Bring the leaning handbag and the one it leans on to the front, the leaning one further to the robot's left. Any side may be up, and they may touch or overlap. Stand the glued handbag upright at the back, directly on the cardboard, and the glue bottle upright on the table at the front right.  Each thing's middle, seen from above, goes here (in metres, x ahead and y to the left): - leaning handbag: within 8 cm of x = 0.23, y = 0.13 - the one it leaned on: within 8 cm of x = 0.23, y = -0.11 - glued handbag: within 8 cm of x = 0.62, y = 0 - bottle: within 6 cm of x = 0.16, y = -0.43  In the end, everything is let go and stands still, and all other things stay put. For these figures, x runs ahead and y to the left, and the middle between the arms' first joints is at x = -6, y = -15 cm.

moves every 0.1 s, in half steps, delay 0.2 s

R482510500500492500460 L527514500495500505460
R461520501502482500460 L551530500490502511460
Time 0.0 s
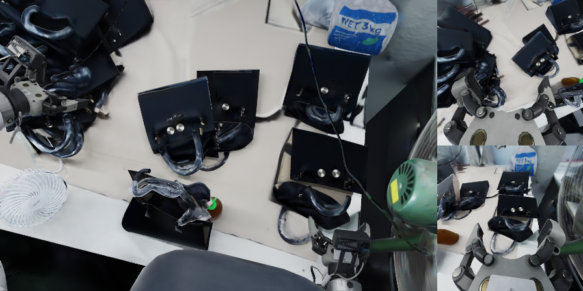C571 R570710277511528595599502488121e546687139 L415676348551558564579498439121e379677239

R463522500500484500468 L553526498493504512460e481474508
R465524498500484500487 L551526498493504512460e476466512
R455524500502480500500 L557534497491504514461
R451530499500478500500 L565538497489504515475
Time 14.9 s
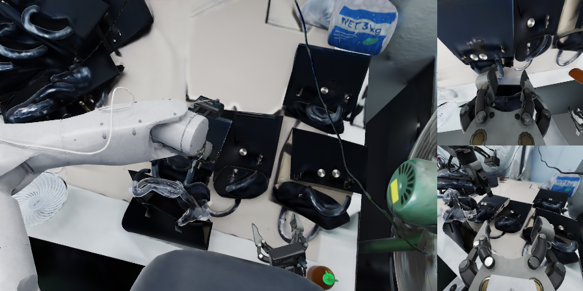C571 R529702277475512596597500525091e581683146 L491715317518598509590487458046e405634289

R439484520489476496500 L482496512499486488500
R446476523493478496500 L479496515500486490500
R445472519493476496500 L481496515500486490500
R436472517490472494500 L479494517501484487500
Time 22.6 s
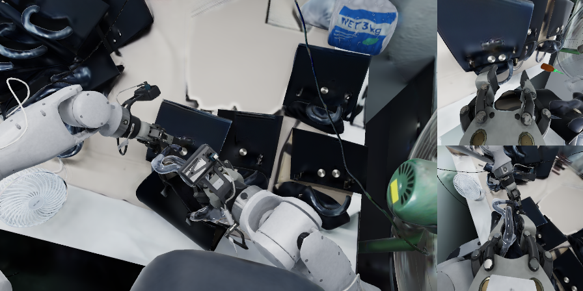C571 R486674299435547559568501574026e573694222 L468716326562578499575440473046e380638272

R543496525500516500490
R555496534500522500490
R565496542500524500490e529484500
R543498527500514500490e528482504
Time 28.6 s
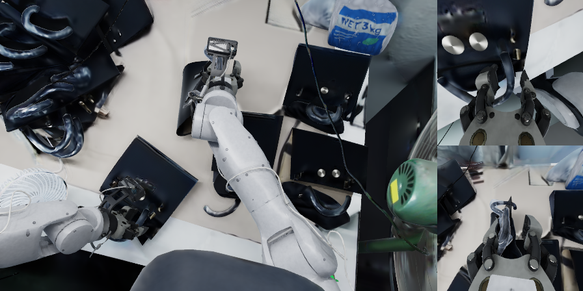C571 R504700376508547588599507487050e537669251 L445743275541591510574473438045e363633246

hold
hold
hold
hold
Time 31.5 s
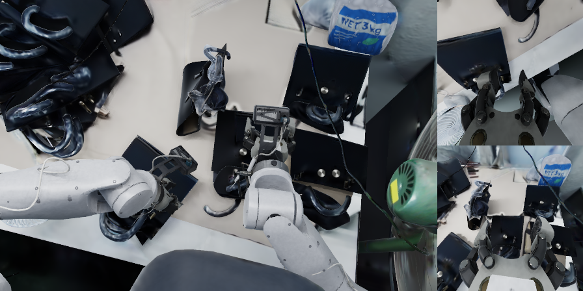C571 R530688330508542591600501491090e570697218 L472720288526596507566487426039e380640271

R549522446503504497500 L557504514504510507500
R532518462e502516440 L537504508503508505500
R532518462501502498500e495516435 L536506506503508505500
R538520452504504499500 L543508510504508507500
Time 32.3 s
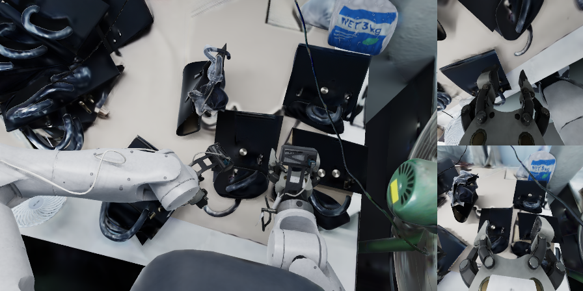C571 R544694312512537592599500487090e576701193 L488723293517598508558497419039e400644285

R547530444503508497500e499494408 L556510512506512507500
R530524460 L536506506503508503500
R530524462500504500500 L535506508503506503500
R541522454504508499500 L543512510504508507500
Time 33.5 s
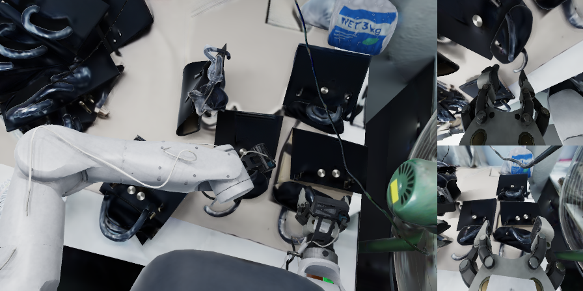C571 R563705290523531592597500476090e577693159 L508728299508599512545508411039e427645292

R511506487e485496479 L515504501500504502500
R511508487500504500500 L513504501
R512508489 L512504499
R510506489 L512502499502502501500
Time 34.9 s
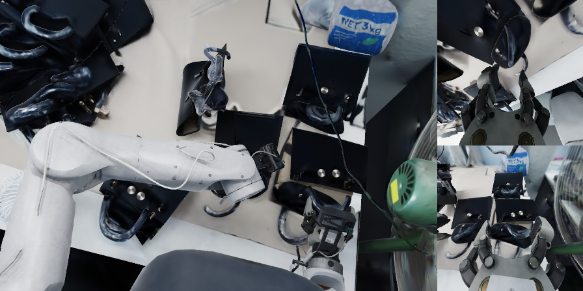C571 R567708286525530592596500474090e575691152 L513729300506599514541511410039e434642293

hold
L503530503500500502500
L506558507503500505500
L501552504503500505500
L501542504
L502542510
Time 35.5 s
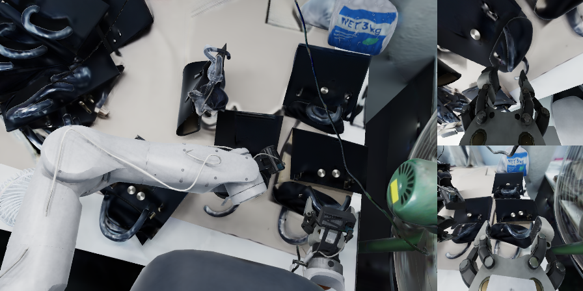C571 R567708286525530592596500474090e575691152 L514736301504599515541512410039e437645292

L499542506501500504500
L499530504
L501524504
L499522504
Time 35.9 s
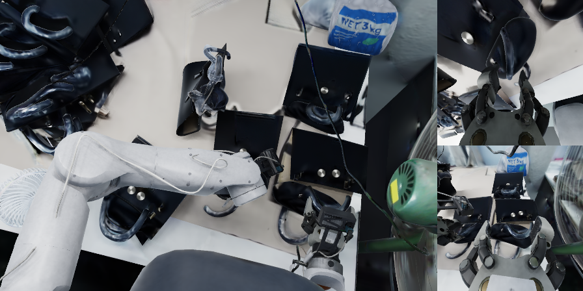C571 R567708286525530592596500474090e575691152 L514743302503599516541513410039e440649291

L499520502
L499516502
L499510502500500500461
L499506502500500500461
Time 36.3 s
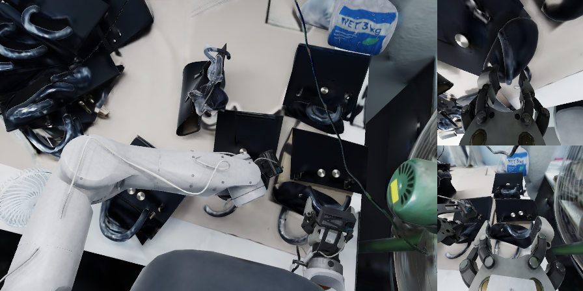C571 R567708286525530592596500474090e575691152 L514747302503599516541514410039e441651290

L500506498498500500475
L500506498500500500487
L500508498500500500489
L500508498500500500490
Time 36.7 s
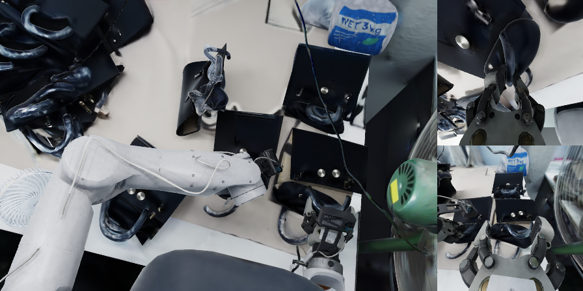C571 R567708286525530592596500474090e575691152 L514748303503599516541514410011e441652290

L500500498500500500491
L500494498
L500494498
L498496500
L497498503
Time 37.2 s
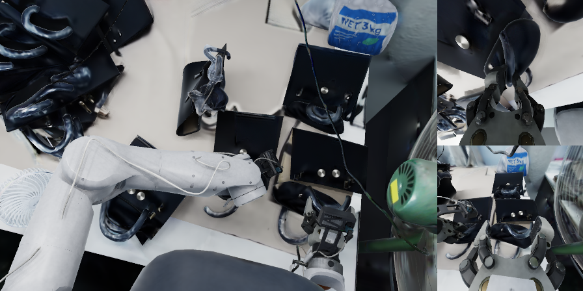C571 R567708286525530592596500474090e575691152 L515748303503599516541514410010e441652290

L497498503
L499498504
L499498504
L499498504
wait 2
L488500474500502500491
L477500446500506500491
L473500428498510500491
L475500428498508500491
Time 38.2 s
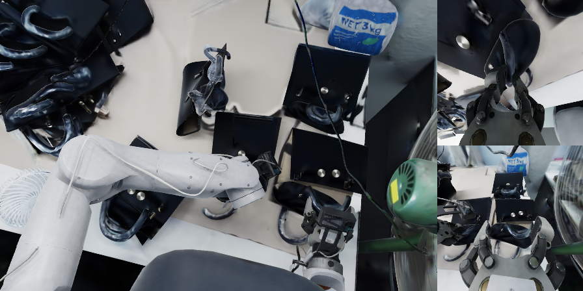C571 R567708286525530592596500474090e575691152 L513747300503599517541514410010e439651290

L481500445
L479502443500506500491
L473502436500508500491
L479502443500508500491e481516496
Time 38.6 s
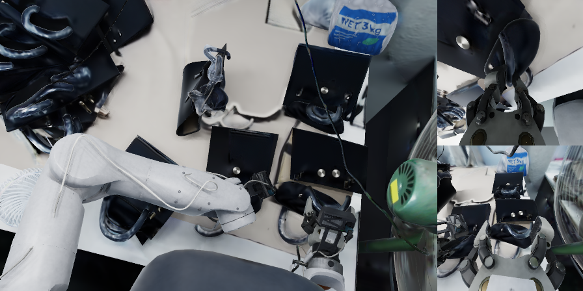C571 R567708286525530592596500474090e575691152 L508747288503599516538514408010e435652291

L479502443e480520494
L474500434498504499491
L478500441498506499491
L478502450
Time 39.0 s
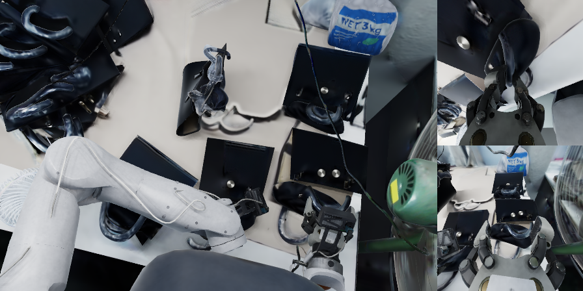C571 R567708286525530592596500474090e575691152 L503747277503598517535515407010e432654290

L475502446
L476504450498504500491
L480506459e486524491
L488504476498502500529e486522491
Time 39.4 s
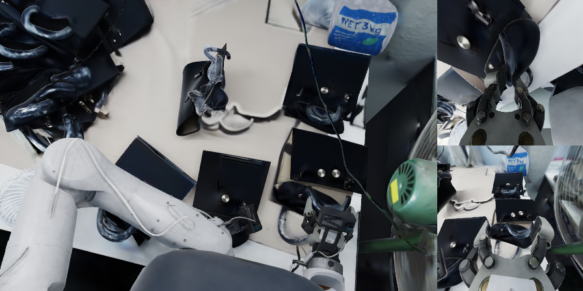C571 R567708286525530592596500474090e575691152 L498747267504598517533515407010e430655290

L494502485496500501529
L498498492498500500522
L501498494500500500506
L501472494
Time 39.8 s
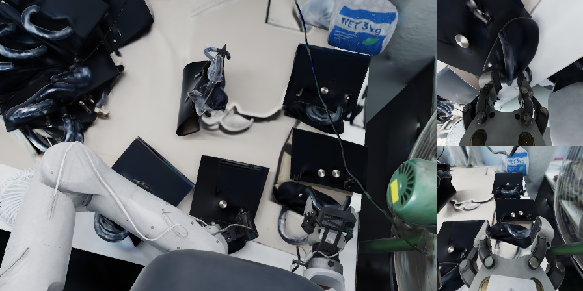C571 R567708286525530592596500474090e575691152 L496748264504599516532514406034e428657289

L501444494
L503418497
L502410500
L504412499
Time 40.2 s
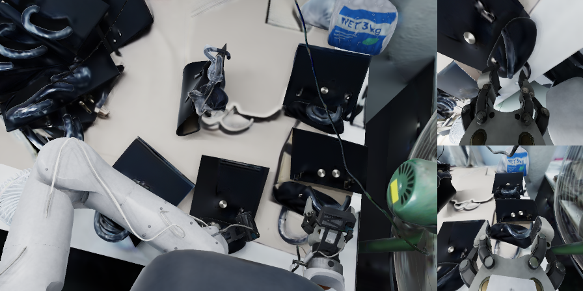C571 R567708286525530592596500474090e575691152 L496740263503599516533514407037e428653290

L503416497
L501452498
L502486500
L497502497
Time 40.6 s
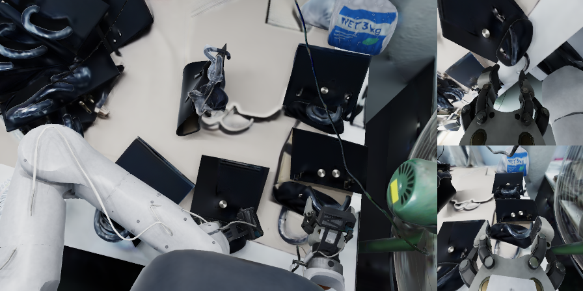C571 R567708286525530592596500474090e575691152 L496723263504599516533514407037e427644292

L499502496
L499502496
L499502496
L499500496
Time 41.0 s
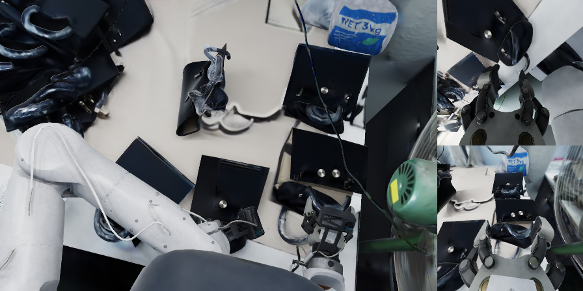C571 R567708286525530592596500474090e575691152 L496722263504599517533514407037e427643293

hold
hold
hold
hold
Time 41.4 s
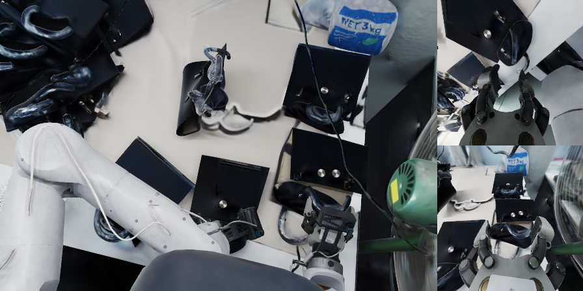C571 R567708286525530592596500474090e575691152 L496722263504599516533514407037e427643293

hold
hold
hold
hold
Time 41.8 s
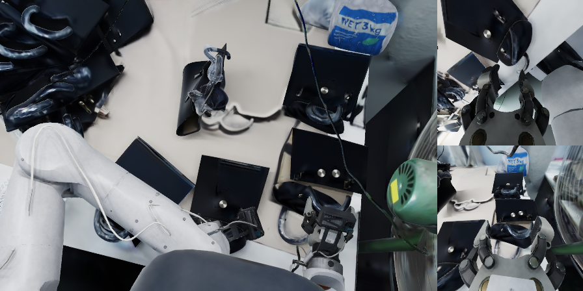C571 R567708286525530592596500474090e575691152 L496722263504599516532514406037e427643293

done
